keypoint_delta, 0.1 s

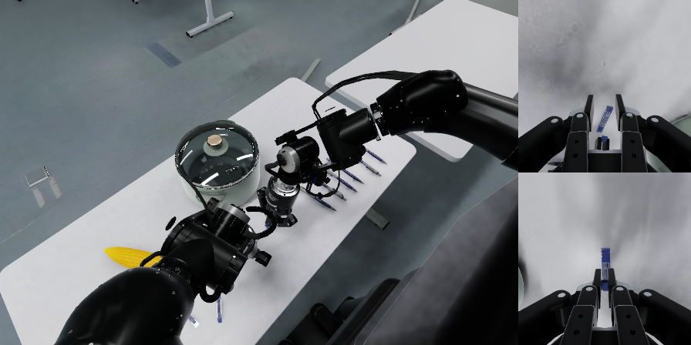R 32 682 301, -17 98 -13, 63 0 -77, 10. L -27 670 216, 11 98 18, -85 0 53, 28. Camera 725, 0 83 56, 100 0 0

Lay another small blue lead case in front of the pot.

R499499499507501493495501508 L484499453482501494500500512
